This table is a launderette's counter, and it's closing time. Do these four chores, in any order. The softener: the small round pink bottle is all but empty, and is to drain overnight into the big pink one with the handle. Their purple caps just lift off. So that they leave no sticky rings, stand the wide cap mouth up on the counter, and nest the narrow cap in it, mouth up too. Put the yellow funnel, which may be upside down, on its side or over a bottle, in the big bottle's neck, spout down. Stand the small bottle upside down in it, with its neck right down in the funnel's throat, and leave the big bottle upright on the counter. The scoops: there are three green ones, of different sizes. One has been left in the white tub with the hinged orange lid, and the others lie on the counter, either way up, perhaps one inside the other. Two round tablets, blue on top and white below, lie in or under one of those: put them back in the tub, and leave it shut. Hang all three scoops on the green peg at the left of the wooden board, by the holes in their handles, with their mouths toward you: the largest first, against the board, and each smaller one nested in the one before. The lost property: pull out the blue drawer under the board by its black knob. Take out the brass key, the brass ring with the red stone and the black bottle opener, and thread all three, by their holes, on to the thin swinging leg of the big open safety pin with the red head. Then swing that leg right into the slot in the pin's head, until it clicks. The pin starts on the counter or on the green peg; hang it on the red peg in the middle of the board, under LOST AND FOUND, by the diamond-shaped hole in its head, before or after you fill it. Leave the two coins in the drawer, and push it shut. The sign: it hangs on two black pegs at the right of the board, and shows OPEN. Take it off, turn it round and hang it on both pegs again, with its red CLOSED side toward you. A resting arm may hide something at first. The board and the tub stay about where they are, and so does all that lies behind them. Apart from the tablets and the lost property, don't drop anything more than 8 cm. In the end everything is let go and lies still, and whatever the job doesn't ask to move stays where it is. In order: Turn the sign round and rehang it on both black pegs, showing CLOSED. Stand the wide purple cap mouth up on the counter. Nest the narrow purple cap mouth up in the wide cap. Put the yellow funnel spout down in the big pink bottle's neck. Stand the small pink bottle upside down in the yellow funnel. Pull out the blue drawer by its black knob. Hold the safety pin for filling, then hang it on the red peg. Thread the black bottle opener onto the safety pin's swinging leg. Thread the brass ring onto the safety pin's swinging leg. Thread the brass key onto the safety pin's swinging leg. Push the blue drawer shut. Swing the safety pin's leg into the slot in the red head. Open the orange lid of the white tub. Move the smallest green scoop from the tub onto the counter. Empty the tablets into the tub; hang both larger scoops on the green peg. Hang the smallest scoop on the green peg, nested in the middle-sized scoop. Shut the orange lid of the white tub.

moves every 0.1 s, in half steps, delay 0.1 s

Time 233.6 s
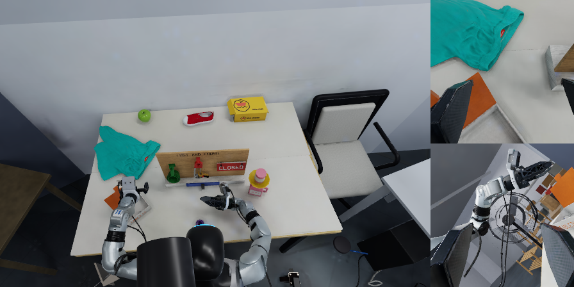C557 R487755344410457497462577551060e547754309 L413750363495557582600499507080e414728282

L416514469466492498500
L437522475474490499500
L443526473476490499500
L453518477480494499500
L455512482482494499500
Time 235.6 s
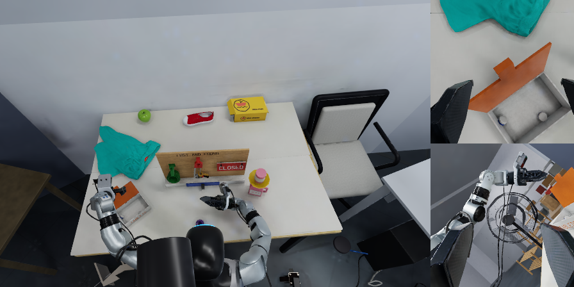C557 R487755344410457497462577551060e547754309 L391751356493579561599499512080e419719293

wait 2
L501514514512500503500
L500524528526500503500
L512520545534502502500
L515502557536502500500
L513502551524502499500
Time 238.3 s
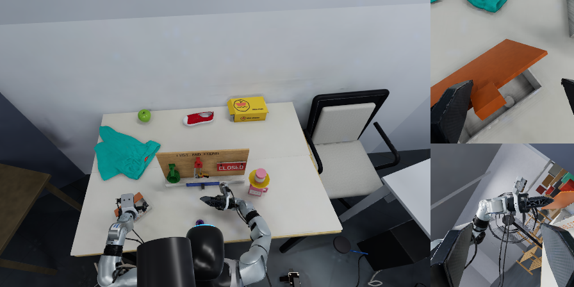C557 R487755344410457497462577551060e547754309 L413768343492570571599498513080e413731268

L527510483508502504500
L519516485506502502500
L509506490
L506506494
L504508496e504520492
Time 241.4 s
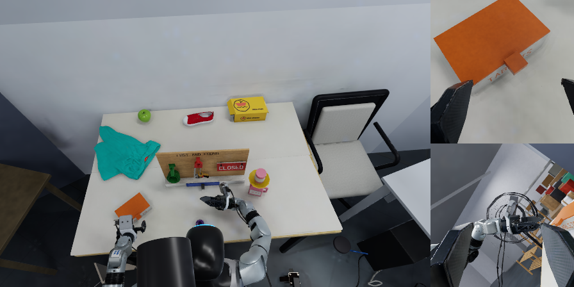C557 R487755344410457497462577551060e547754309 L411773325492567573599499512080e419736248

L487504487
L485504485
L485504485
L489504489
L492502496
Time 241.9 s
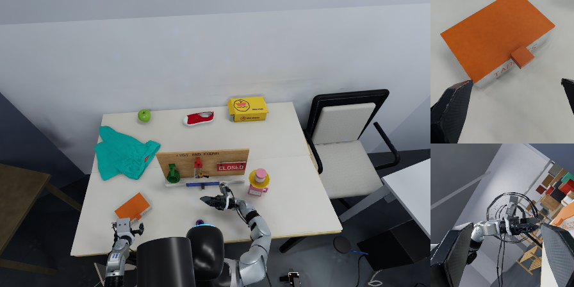C557 R487755344410457497462577551060e547754309 L410772323492567574599499511080e419736246

L494502496
L494504496
L494504496
L496504496
L498502498
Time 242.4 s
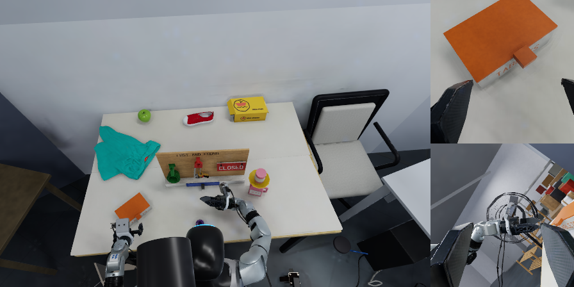C557 R487755344410457497462577551060e547754309 L409773323492567574599499512080e420736246

hold
hold
hold
hold
hold
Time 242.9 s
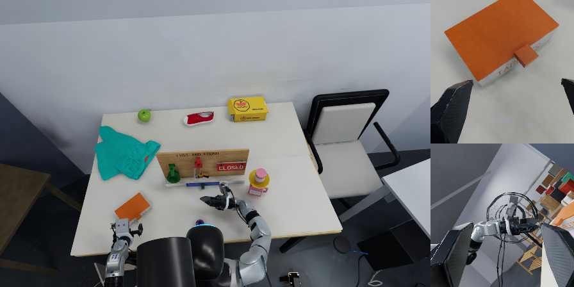C557 R487755344410457497462577551060e547754309 L409773323492567574599499512080e420736246

hold
hold
hold
hold
hold
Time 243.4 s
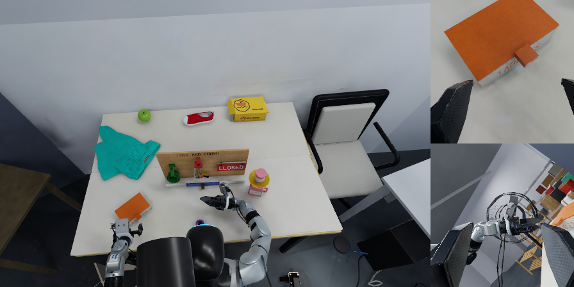C557 R487755344410457497462577551060e547754309 L409773323492567574599499512080e420736246

hold
hold
hold
hold
hold
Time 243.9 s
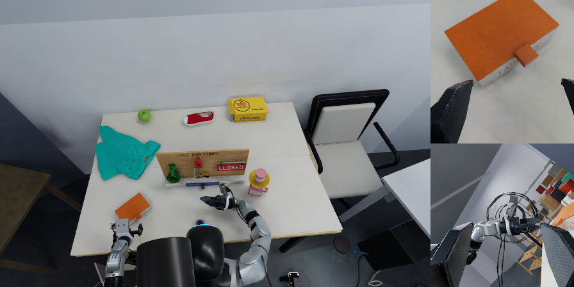C557 R487755344410457497462577551060e547754309 L409773323492567574599499512080e420736246

done
